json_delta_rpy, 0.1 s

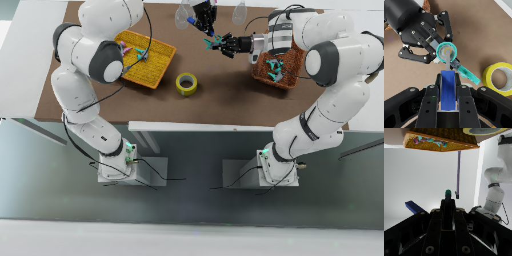R 435 -66 201, -10 100 0, -100 -10 0, 13. L 462 -39 262, -23 -35 -91, -77 63 -5, 20. Camera -278 19 1054, 33 1 -94, 3 -100 0

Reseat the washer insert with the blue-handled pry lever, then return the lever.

{"right": {"position": {"x": -0.2, "y": -0.1, "z": -0.4}, "grip": 0.00}, "left": {"position": {"x": 0.0, "y": -0.1, "z": 0.9}, "rotation": {"roll": -0.2, "pitch": 0.2, "yaw": -0.1}, "grip": 0.00}}
